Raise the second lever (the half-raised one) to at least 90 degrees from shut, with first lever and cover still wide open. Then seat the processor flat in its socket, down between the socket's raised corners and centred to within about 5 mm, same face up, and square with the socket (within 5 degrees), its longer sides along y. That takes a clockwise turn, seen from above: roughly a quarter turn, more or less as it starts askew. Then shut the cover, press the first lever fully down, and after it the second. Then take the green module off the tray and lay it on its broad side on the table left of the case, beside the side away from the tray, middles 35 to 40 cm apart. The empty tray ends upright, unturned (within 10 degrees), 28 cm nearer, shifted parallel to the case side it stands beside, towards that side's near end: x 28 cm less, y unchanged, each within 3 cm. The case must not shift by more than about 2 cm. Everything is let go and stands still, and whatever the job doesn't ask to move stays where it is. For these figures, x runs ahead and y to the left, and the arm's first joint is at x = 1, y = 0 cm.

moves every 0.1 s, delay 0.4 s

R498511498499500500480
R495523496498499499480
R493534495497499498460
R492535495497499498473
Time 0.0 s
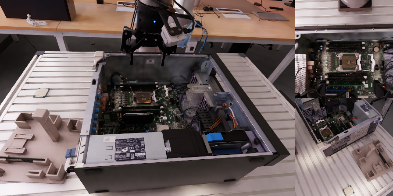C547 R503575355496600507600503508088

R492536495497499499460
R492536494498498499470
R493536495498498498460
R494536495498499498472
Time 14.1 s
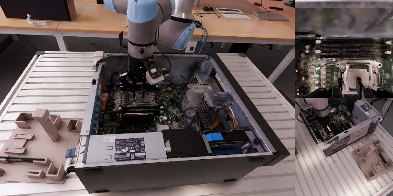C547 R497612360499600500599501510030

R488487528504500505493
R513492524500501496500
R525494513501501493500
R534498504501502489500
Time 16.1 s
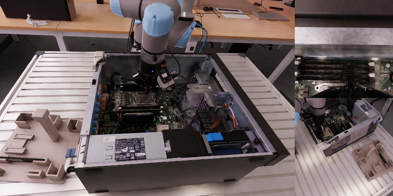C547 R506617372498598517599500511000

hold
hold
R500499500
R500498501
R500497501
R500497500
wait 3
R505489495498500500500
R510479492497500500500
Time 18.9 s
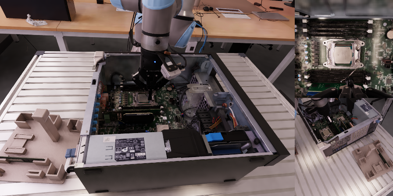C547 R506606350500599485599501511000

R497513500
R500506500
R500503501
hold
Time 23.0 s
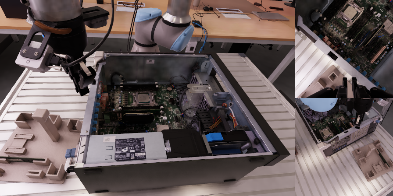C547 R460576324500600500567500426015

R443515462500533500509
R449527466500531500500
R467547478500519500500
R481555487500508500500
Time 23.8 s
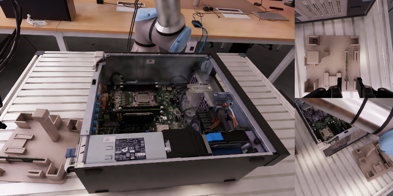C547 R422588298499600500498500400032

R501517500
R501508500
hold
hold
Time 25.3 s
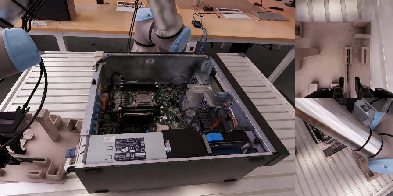C547 R419617298500600500499500400024

hold
hold
hold
R499486500
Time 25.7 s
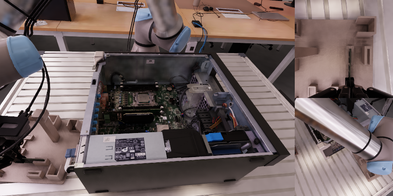C547 R419620298500600500499500400003

R499473500
R500453500
R501443500
R502430500
R503424499
R512423501
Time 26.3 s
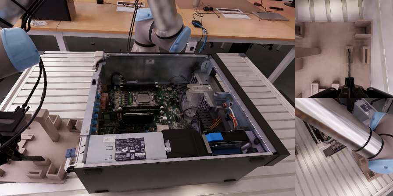C547 R419614298500600501499501400003

R519425503
R541443509501498500498
R556458513503496501498
R572481517504495501498
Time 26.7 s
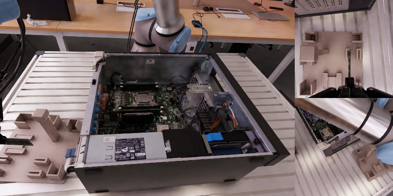C547 R421590298500600501500501400003

R573491518504496501498
R576499519504496500498
R575499519504495500498
R576499519504495501498
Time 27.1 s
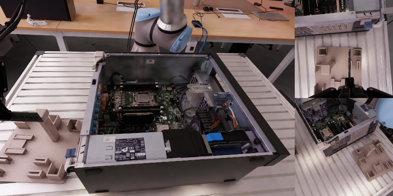C547 R436570302500600503503503400003

R575499518504495501498
R575499518504496501498
R575499518504495500498
R576499519503495500498
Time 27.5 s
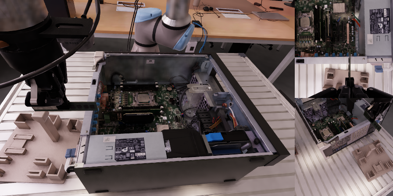C547 R464569308499600508509508401003

R576499519503495501498
R575499519504496501498
R575499519505496501498
R575499519509498501498
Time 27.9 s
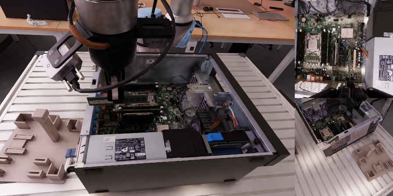C547 R491569315498599513515513402003

R575499518511499502498
R575500518513500503498
R575500519513500503498
R576500519514500503498
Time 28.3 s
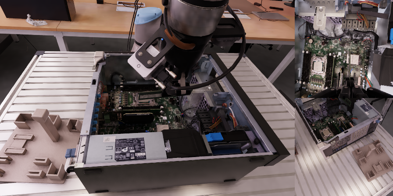C547 R515569321496598518519518404003

R575500518514500503498
R575500519513500503498
R575500519513500503498
R576500519513500503498
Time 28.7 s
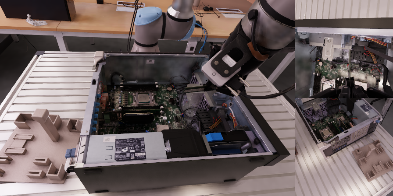C547 R546569329493594534519535408003

R576501518514500503498
R574510518515501503498
R572519518516500504498
R559538515514500503498
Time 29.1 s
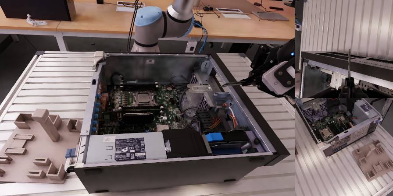C547 R574568336489586550518551416003

R549551512511500503498
R528566508508501502498
R517572504506500502498
R504571502505500501498
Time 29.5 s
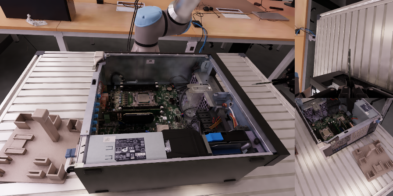C547 R601573342486574565515567427003

R502567501504500501498
R500552501503500500498
R500540500
R500520500
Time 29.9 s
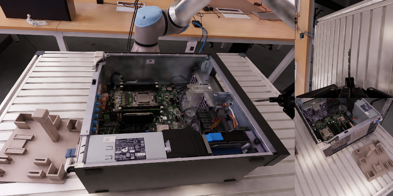C547 R611596345484567573513574434003

R500509500
hold
hold
R500509500
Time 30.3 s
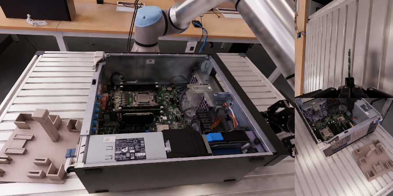C547 R611613345484564575513576437003

R500517500
R500518500
R500513500
R500506500501500501514
R500503500501500501512
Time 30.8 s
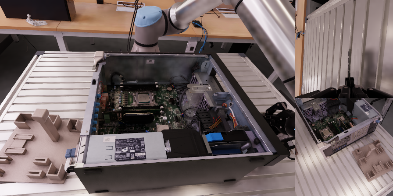C547 R611616345484564575513577437003

R501500495501500500512
R501500492
R502498487
R503497485
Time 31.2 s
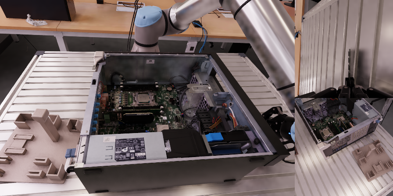C547 R611620345484564575513577438009

R502497489
R501499495
hold
hold
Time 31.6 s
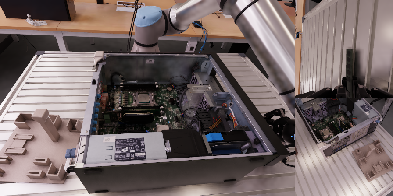C547 R612620342484563576513577438015

hold
R500484498493501500500
R499469496487503499500
R499444494477505497500
R500431493472505496500
R497422491468506496500
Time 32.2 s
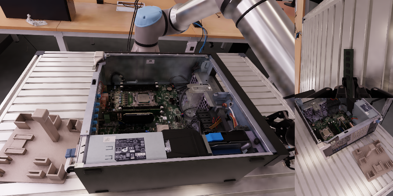C547 R612619340484564575513577437015

R495422491467506496500
R476431490470506496500
R460439490474506496500
R438463490484504498506
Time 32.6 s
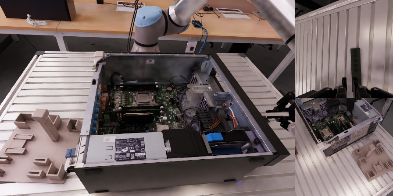C547 R612600338490583555511556418015

R429480491492503499506
R422496492497501500508
R422497492497501500500
R422499492497500500506
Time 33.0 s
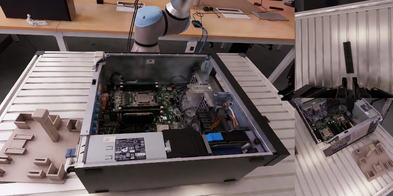C547 R602577335497597523507523403015

R422498492497501500500
R422499492497501499507
R422498492496501500500
R421499492497501500506
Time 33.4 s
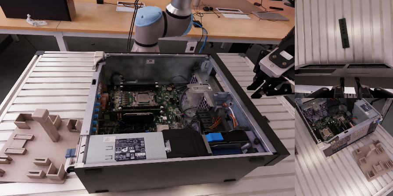C547 R574574332498598517505518402023

R422499493497501500500
R422499493497501499507
R422499492497501500500
R421499492497501500507
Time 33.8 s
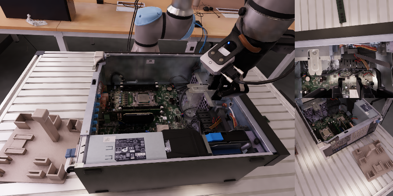C547 R546574329499599514504514401030

R422499492497501500500
R422499493497501500506
R422499492497501500500
R421500492497501500507
